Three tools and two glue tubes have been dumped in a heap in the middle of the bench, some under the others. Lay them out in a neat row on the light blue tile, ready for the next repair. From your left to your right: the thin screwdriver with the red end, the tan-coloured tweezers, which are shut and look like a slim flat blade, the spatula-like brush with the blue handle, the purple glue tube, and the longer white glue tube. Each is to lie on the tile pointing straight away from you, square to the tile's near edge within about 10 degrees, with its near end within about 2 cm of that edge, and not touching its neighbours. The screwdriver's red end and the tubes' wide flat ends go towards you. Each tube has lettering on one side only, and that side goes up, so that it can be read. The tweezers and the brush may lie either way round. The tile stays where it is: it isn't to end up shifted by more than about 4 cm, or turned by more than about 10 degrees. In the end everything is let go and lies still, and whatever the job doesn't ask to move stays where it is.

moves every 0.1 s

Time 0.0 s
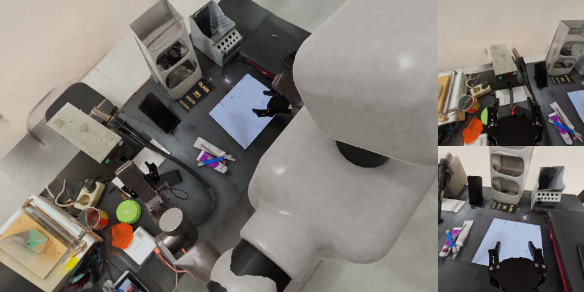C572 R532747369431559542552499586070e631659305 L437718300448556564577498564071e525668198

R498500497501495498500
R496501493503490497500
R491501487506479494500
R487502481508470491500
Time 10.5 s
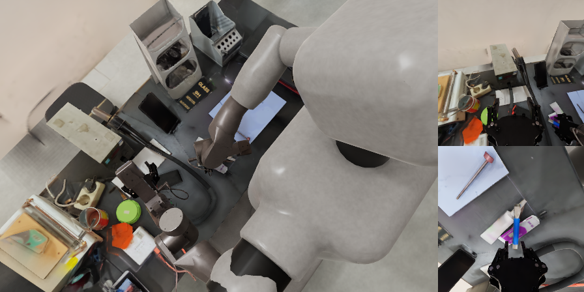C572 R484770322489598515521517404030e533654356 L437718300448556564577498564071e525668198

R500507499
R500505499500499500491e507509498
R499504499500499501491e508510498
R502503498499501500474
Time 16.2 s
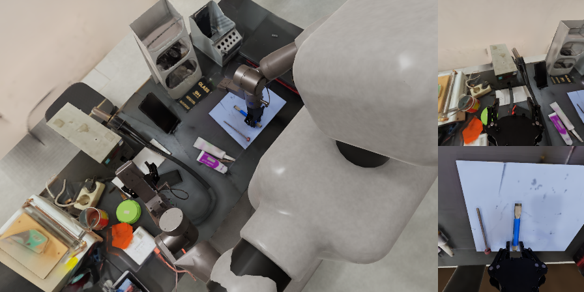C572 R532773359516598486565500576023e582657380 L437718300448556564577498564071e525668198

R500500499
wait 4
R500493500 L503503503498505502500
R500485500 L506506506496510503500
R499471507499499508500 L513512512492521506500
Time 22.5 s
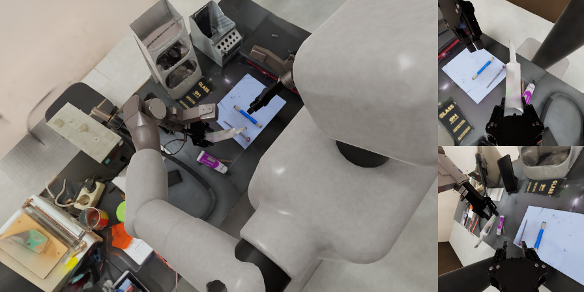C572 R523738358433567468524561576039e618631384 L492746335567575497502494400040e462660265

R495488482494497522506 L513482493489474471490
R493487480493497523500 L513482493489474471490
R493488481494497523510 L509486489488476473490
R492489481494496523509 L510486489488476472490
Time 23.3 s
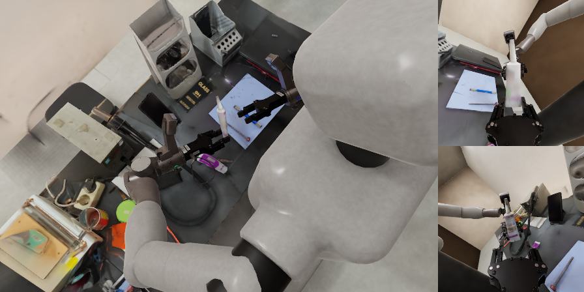C572 R515723343412501453467570563055e612651376 L503729332587508549544442431040e462667243

R492493488496499515500 L512487493493484481490
R494497493497499510500 L509492494496490487490
R496499498498500505500 L504495498499495493490
R497501499 L502499499
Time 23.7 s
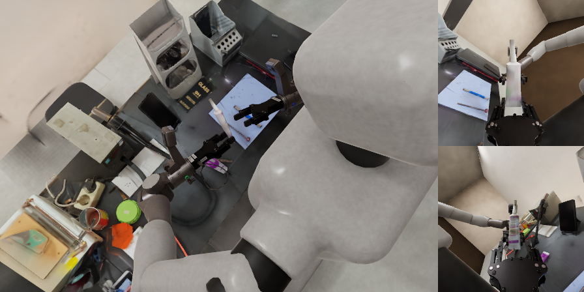C572 R513721341413488452457568560057e608658372 L506726330580497560542432440040e465670233

hold
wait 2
R493500498
R488499496501501499500
R480497491
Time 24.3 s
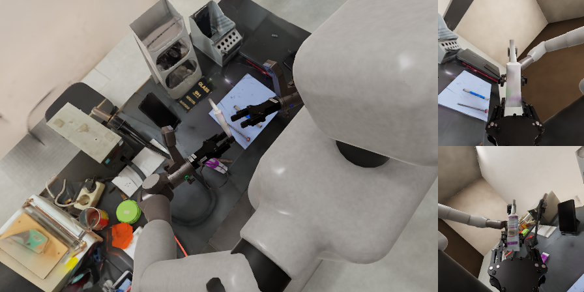C572 R510721340412489453459568561057e607659372 L506726330580497560542432440040e465670233

R476495488501500499500
R478495489500500499492
R483495490500500500492
R488498493500500501494
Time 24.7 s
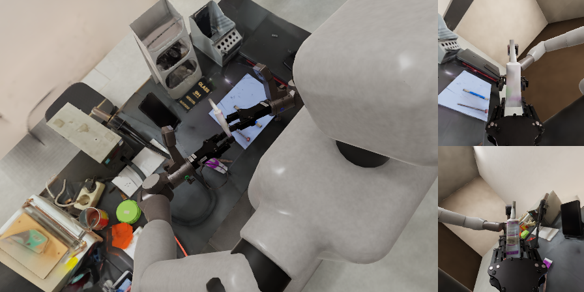C572 R502720336412490454460568562050e604660372 L506726330580497560542432440040e465670233

R492498495
R496499498500500500473
R498500500500500500474
R500500499500499500484
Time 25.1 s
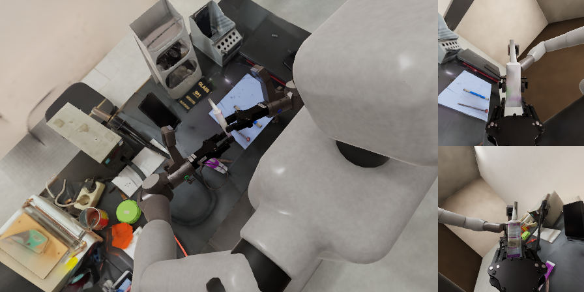C572 R500720335412489454460568562037e604660372 L505726330580497560542432440040e465670233

R500500500500499500487
R500500500500500500487
R500500500500500500487
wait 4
L501500500500500500518
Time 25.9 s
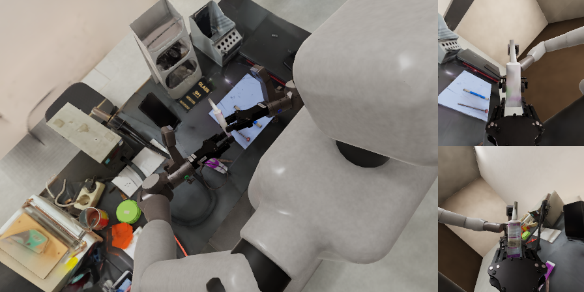C572 R500720335412489454460568561036e603660372 L506726330580497560542432440042e465670233

L501500500500500500518
L500501500500500500513
L499502499
L499502499
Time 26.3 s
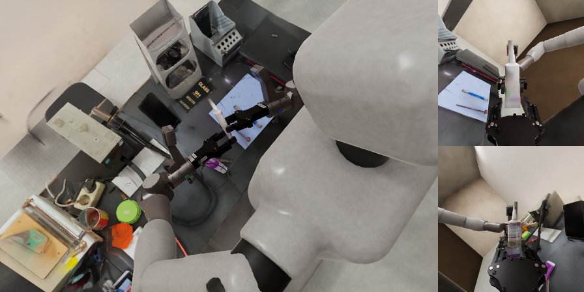C572 R501720335412489454460568561036e603660372 L506726330580496560542432440056e465670234

L499502500
hold
R505502505501501498490 L493501494
R511505510502501496490 L486501489499500501500
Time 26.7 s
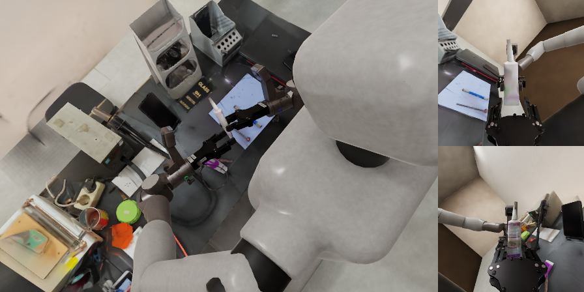C572 R501720336411491455461568562036e605658373 L505726329580497559542432440056e464669232

R520513522505503487490 L468502481497497504500
R526520531507506479490 L455500476497494505500
R528524539510508472490 L446499472495491508500
R526527542512510467490 L444498471494490510500
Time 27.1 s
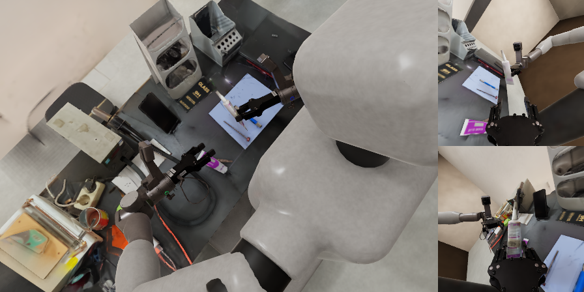C572 R511731350411529466494568573036e613645379 L486727319574508567554433449056e459662221

R528524542512510467490 L444497470494490510500
R530524540512510467490 L444497471493489510500
R533525539513511467490 L447498473493490510500
R533524538513511468490e507487500 L450497474494491510500
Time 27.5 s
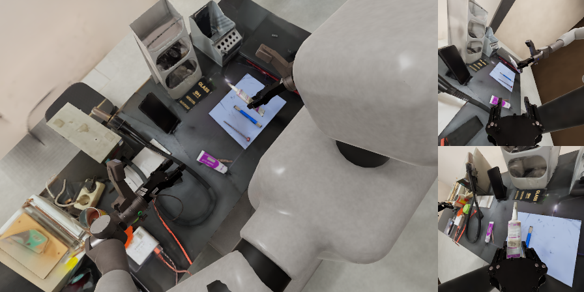C572 R526744368435575489538545581036e618633383 L464726307561525575570438464056e454652208

R534525537513511468490e501500499 L463497481496493507500
R535526536513512469490 L475497488497495504500
R529529528510510473490 L490499495
R520530524508508478490 L497499499
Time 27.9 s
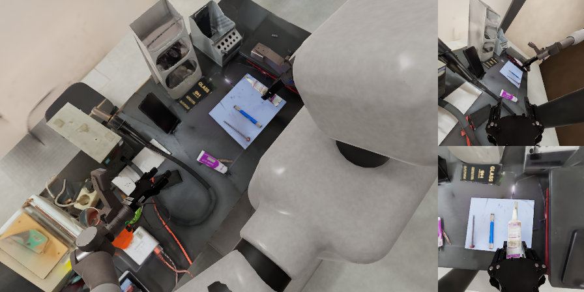C572 R542757382475596511563508577036e616637383 L455726303555531578575441471056e453647204

R510532516506505487490
R502532507503502495490
R502528501
R502523498
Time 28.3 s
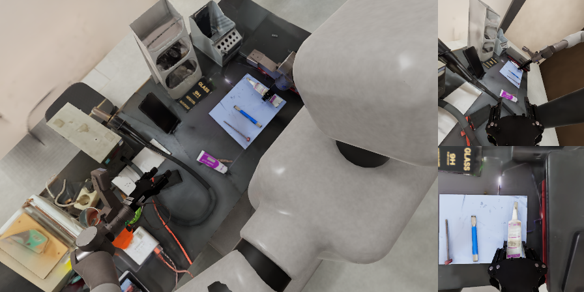C572 R543768386483597516566499575036e610646381 L455726303555531578575441471056e453647204

R501514498
R501508498
R500504499500500500514
R500502498500500500511
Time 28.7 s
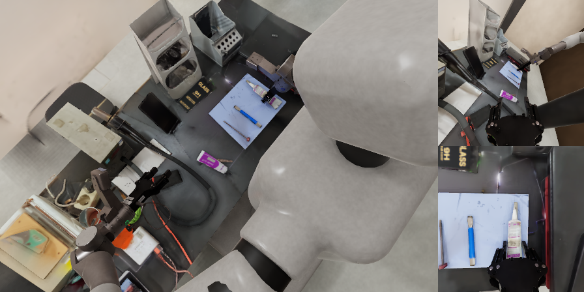C572 R543771386483597516566499575042e608648381 L455726303555531578575440471056e453647204

R501501498499500500508
R501501498
hold
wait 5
R499492498
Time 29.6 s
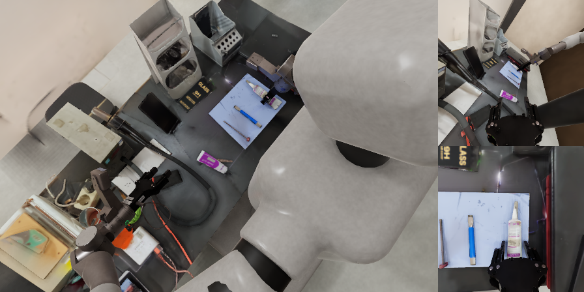C572 R544771385484597515566499575046e608648381 L455726303555531578575441471056e453647204

R497484496500500499500
R487477485501500496500
R475474474502500493500
R460480456501499491500
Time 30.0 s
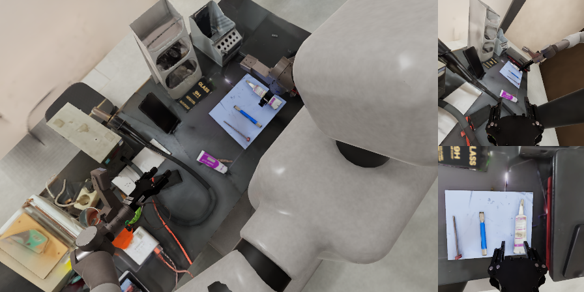C572 R540763378495598518567490574046e604650380 L455726303555531578575441471056e453647204

R452487447500499490500
R448490441500499490500
R449491444501500489500e438539470
R451493442500498491500e414506493
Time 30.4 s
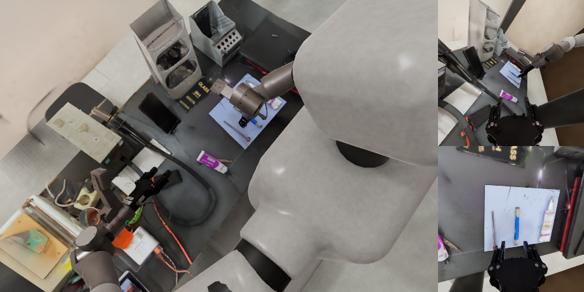C572 R525760359511598519564478574046e585664373 L455726303555531578575441471056e453647204

R453494442499497494500
R455494454502492499500
R455496452501490504500
R466501444498492505500e462504471
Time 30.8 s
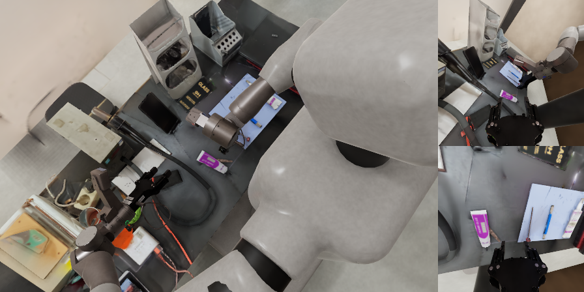C572 R506759332512598517558480579046e554662367 L455726303555531578575441471056e453647204

R468501443497492505500e466503470
R476500460498494504500
R484500473499496503500
R494501488
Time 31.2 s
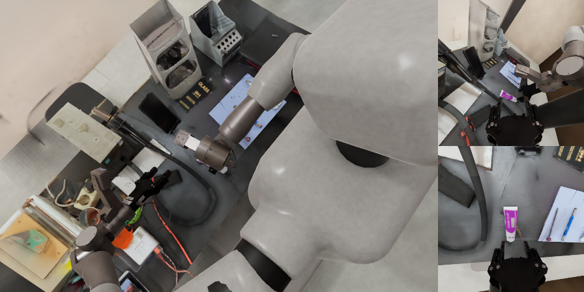C572 R498759317506599514553485583046e546663359 L455726303555531578575441471056e453647204

R498500495e494497498
Re496496501
R497499502
R498499501
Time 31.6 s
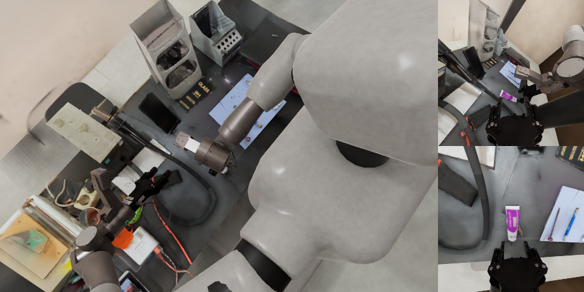C572 R498760316506599514553485584046e544662358 L455726303555531578575441471056e453647204

hold
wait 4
R500506500
R500512500
R502521502
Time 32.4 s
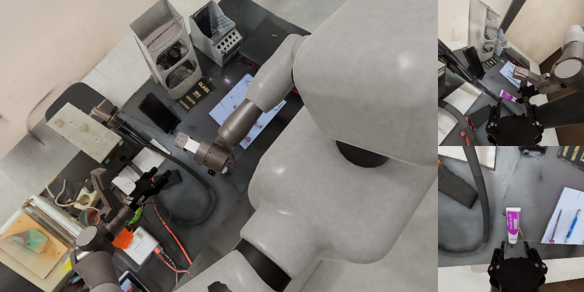C572 R497762317505599515553485584046e544663357 L455726303555531578575441471056e453647204

R503528502
R504526502
R505520501500499499500
R503513500
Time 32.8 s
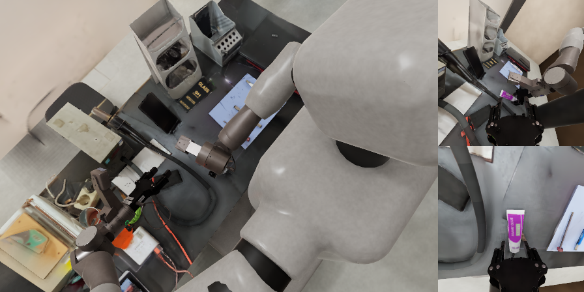C572 R497771317505599514552485584046e544665354 L455726303555531578575441471056e453647204

R503508501
R502504500500500500472
R502502500500500499472
R502496500500500499482
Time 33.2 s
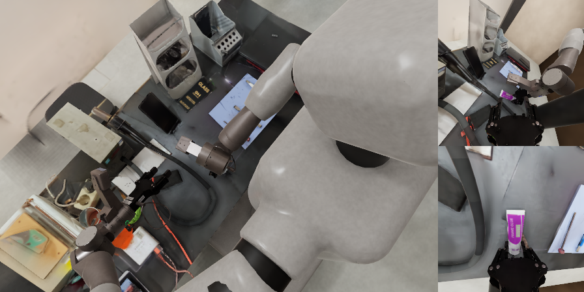C572 R498772317505599515552485584030e544665354 L455726303555531578575441471056e453647204

R502489500500500500490
R500477501499501500490
R499469502500501500490e498488518
R497473502e496488515
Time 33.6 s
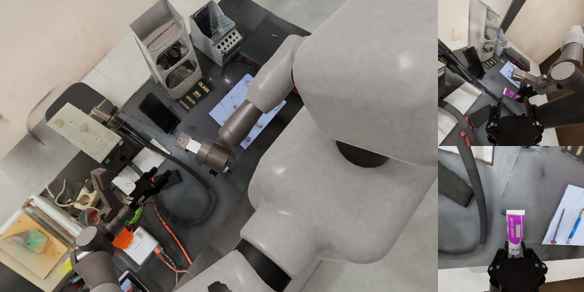C572 R498763317506599514552485584029e544662358 L455726303555531578575441471056e453647204

R499481502
R501492503
R500498502
R500500502
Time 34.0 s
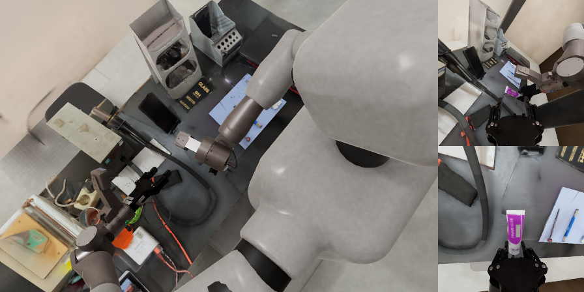C572 R498760317505599514552485584029e544660360 L455726303555531578575441471056e453647204

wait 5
R502500508499494499490
R505500514499487499490
R509501530499476499490
R512501540498465499490
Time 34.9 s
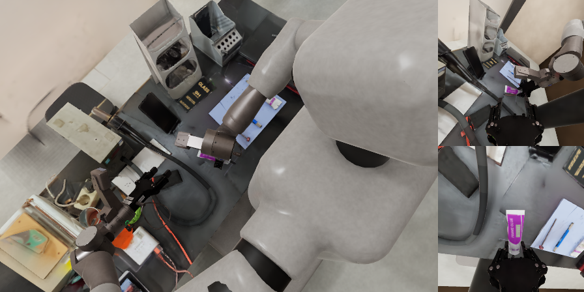C572 R500760325503599512526487596029e545656367 L455726303555531578575441471056e453647204

R514500551499461499490
R515500552498460498490
R516500550499459498490
R517499548500459498490
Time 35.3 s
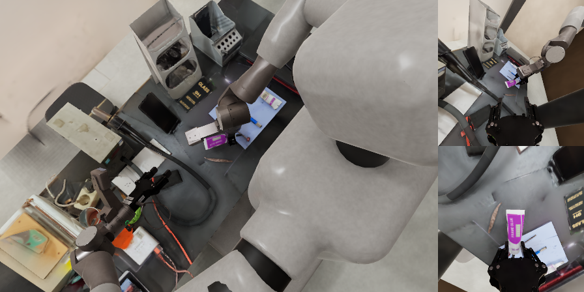C572 R506761343498600509466491594029e549643381 L455726303555531578575441471056e453647204

R519498538500459497490
R518497534502459497490e502471514
R517497530502459497490e503475511
R519498527501459497490
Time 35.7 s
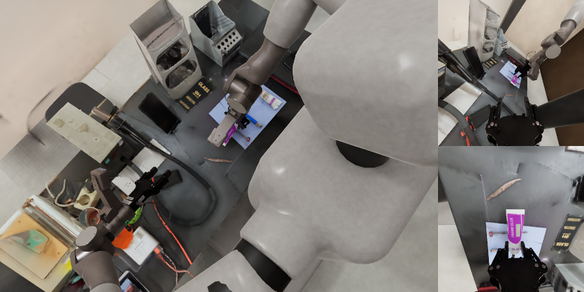C572 R513760356496600507418493556029e549631386 L455726303555531578575441471056e453647204

R519498527501459497490
R518497527501458497490e511484510
R518498526501458497490e526494514
R520499526501459497490
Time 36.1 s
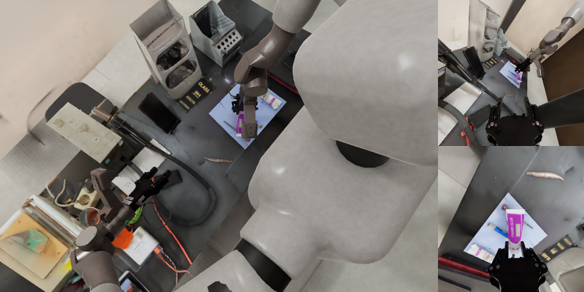C572 R519759366495600505400495495029e553624390 L455726303555531578575441471056e453647204

R519498525500460497490
R519498526500460497490
R518501527501462497490
R518503525501465497490
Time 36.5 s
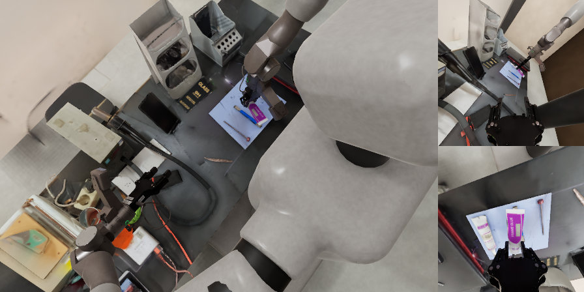C572 R526759375496600503421499439029e561623393 L455726303555531578575441471056e453647204

R513514517501475498490e513512501
R509524511501485499490
R506527501499493499490
R505526499e505526494
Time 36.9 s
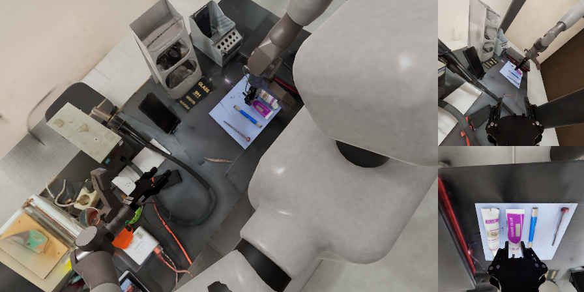C572 R528767380496600503434500425029e563628393 L455726303555531578575441471056e453647204

R503518498e512523496
R505511497
R503505498500501499514
R502502499500500499511
